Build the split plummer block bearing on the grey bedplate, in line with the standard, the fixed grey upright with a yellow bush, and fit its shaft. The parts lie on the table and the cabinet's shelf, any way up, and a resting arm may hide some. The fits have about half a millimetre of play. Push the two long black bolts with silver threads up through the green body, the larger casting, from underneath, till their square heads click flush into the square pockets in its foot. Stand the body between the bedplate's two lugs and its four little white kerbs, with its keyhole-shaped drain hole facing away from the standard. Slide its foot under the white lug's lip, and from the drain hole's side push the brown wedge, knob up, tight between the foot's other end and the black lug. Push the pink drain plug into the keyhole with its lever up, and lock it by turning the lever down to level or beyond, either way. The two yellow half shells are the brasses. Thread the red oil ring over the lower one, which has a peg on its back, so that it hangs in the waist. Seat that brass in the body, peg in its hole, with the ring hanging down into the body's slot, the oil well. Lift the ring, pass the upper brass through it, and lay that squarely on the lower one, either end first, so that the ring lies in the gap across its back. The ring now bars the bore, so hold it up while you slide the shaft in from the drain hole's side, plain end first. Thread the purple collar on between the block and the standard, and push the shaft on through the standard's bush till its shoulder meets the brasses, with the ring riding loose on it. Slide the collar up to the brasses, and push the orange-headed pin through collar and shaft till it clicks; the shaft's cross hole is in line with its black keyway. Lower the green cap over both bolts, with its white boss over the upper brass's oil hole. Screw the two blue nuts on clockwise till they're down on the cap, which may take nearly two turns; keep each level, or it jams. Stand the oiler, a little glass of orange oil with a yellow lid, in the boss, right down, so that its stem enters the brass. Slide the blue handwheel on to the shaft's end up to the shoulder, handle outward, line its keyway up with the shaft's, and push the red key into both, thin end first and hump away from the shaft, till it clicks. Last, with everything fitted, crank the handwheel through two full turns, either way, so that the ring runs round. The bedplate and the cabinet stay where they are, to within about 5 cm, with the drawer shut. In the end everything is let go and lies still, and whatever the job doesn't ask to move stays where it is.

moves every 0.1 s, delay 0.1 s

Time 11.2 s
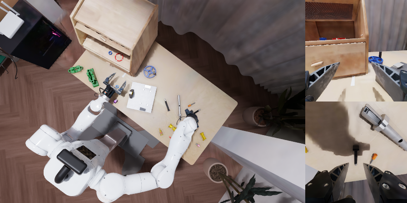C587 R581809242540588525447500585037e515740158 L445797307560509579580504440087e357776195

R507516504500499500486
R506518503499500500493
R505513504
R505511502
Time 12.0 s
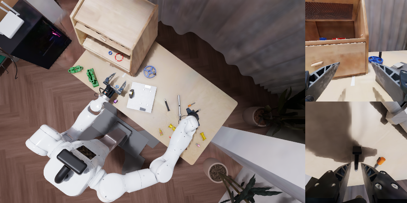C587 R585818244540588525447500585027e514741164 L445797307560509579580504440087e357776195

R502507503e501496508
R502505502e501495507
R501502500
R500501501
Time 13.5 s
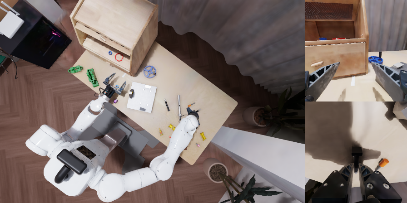C587 R586820245540588525447500585011e514740166 L445797307560509579580504440087e356776195

R500500500500500500490
R500500500500500500490
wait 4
R499493500 L489494493499505500460
R499485500 L477487486497510500460
R500481500 L469484486497511500460
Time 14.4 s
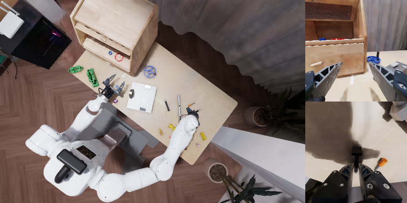C587 R585817245540588525447500585011e514740164 L440794303568511573573501432047e350774194

R501487500 L480487492499507500470
R491488502504497501490 L480489492499507501483
R481487503506493502490 L477486486498510500494
R477487503507492501490 L470484486498511500500
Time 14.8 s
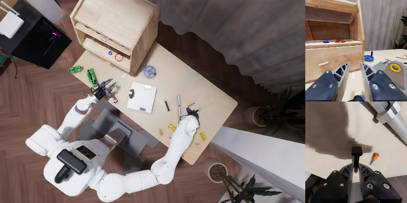C587 R581812246538587531443496582011e515738159 L432790299576513564565499424024e339769193

R471488505508491502490 L473483485497513500500
R466489505509490502490 L474482486497513501500
R472490504507492501490 L479485489498510501500
R471491504507491502490e502490479 L482487490498511501500
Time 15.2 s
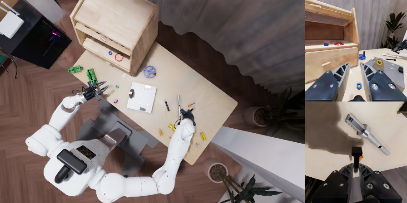C587 R568807249530583547432484571011e516736147 L422783291587515546547494412024e326761194

R468489506509490503490e501489477 L484486487497513500500
R472492502507491502490 L486487491498511501500
R471492503508491501490 L490489491497511501500
R469490504509490501490 L491487489497513500500
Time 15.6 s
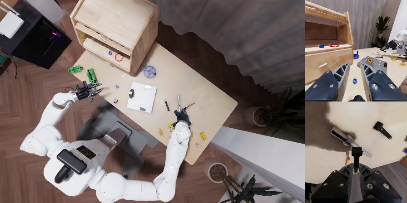C587 R557803251521577559424475560011e516733140 L417778287594517531533490406024e319757198

R472492503507491502490 L492490492497511500500
R472492503507491502490 L495492494497511501500
R469490503508491502490 L497490492497513501500
R472492502507492502490 L497490494498511500500
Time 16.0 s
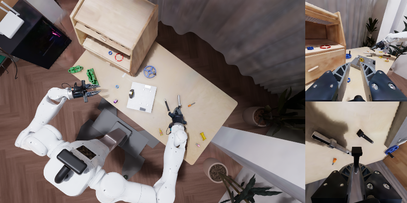C587 R544798254510570571418466546011e516731134 L415773282598518512514486402024e315754206

R472492503507491501490 L500491495497511500500
R469491504508490501490 L503491493496513500500
R472492503507492502490 L503492494497511500500
R472492502507492502490 L506493495497511500500
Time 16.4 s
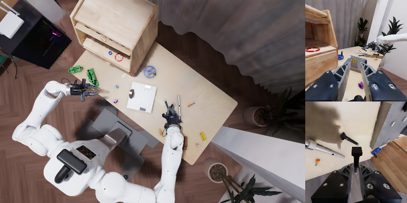C587 R532794256499561579414460530011e515730131 L416769279598518494498481402024e313752216

R468491503509490502490 L511492494496513500500
R472493502507491502490 L510493495497511500500
R472493502507491502490 L513495496497511500500
R469489504509490502490 L518495496496514500500
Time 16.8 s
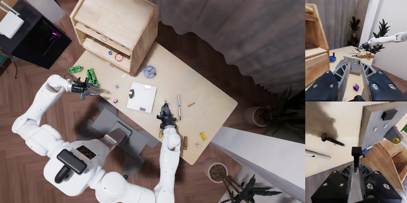C587 R518789258484549586412454510011e514730130 L422765277595516473478476405024e315751230

R472493503507492502490 L517495497497512500500
R472492504507492502490 L520497498496511501500
R467490505508490502490 L526496498495513501500
R471492504507491502490 L524497499497512500500
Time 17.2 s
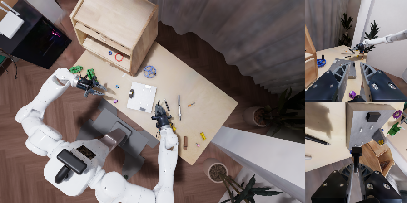C587 R508786260473540588412452495011e514731130 L430763276589515458463472411024e321750242

R470492504508491502490 L524498499497512500500e525499534
R468490505509490502490 L528497499496513500500e533500536
R472492504507492502490 L525498499496511501500
R473492504507492502490 L513501499498505501500
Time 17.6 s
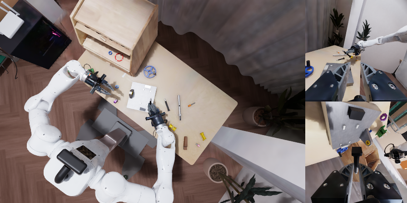C587 R496782262460529587415452478011e513735133 L440761275581512442448468421024e331751255

R467490504509490503490e495516507 L503502500
R472492504507492502490e495515507 Le496491506
R474490505508492502490 Le495488507
R470488505509490502490
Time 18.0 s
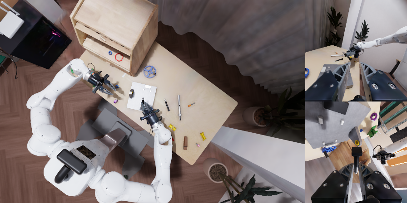C587 R481777263446516583422453458011e512740136 L441762275580512442448468421024e334750258

R473490505508492502490
R473490505508492502490
R469489505509490502490
R473490505508492502490 Le496489506
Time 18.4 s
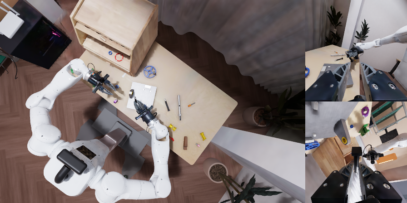C587 R469773265435504576430457443011e510745142 L441762275580512442447468421024e333748258

R474491505507492502490 Le496488507
R472490505508491502490
R474490505508492502490
R486495503504496501490
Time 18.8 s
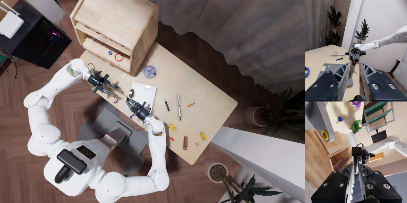C587 R458769267427495568438462431011e509750148 L441762275580513441448468421024e332746260

R489496502503496501490
R488495502504496501490 Le497490506
R487495503504496501490 Le497490506
R490496502503497500490
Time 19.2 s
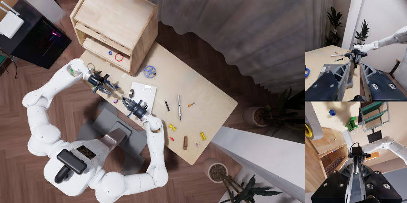C587 R454767268423491564443465426011e508752152 L441762275580513442448468421024e332745260

R492497502502498500490
R493497501502498501490
R493497501502498501490
R493497501502498500490
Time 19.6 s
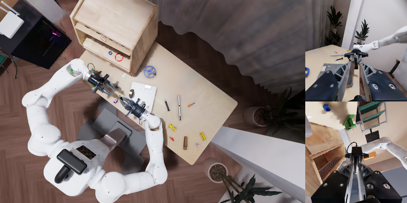C587 R450766268421489561446467423011e507753154 L441762275580512442448468421024e331744261

R493497501502498500490 Le498492505
R496498501 Le498492505
hold
hold
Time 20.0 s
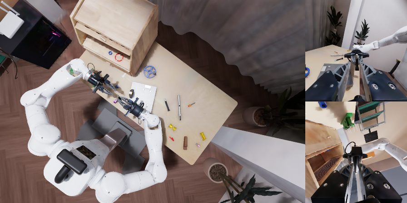C587 R449766268420488559447468422011e506753155 L441762275580513442448468421024e331743261

hold
hold
L506500495499501499500
L512500491
L514501489
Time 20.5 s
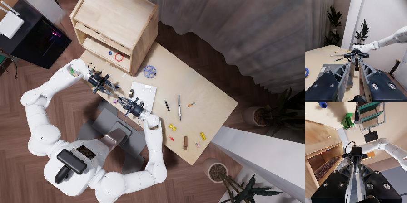C587 R449766268420488559447468422011e506753155 L444762273580511441447468422024e332744261

L512501490
L510501492
L505500495
L504500495500501500500
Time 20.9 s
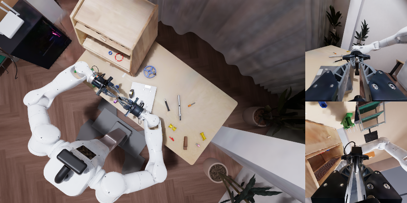C587 R449766268420488559447468422011e506753155 L447762271580511441447468422024e334745261

L506501495
L506501495
L505500495
L506500495
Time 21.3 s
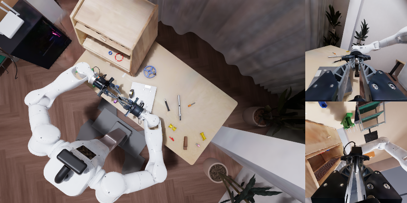C587 R449766268420488559447468422011e506753155 L449762269580511441447468422024e334746262

L506501495
L503500497e501496503
L501500498e500495504
hold
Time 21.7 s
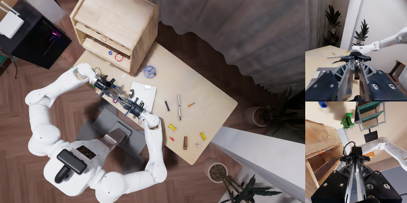C587 R449766268420488559447468422011e506753155 L450763268580511440446468422024e335746262

hold
hold
hold
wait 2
L500500500500500500476
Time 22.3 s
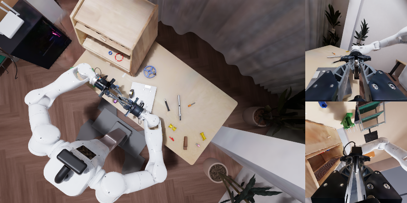C587 R449766268420488559447468422011e506753155 L450763268579511440446468422024e335745262

L500500500500500500476
L500500500500500500489
L500500500500500500489
L500500500500500500489
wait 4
R500500500501499500514
R500500500501499500510
